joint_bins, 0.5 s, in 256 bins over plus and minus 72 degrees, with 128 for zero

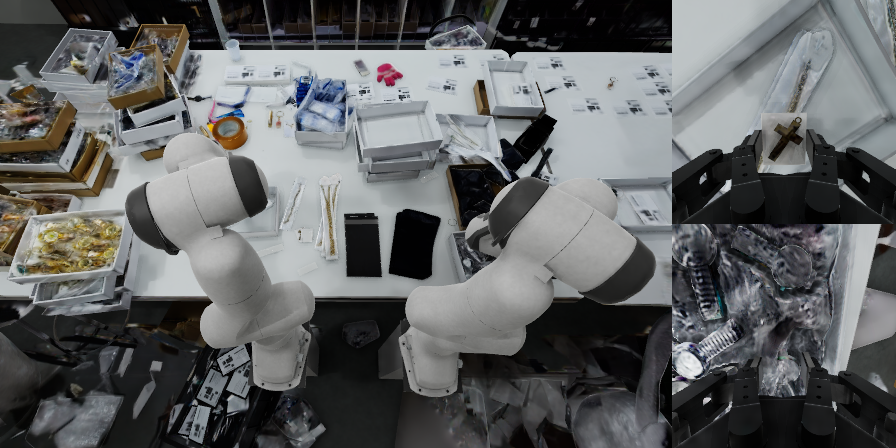R joints -15 -1 -27 -165 -18 158 12, 241 -448 47, -14 -2 -99, -98 -15 14, 34. L joints 19 8 5 -146 -3 155 11, 421 413 77, 2 0 -100, -50 -87 -1, 41. Camera -164 43 1113, 45 2 -89, 3 -100 -1

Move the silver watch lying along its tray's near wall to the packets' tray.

128 128 128 128 130 129 126 0 128 134 127 129 128 133 129 2
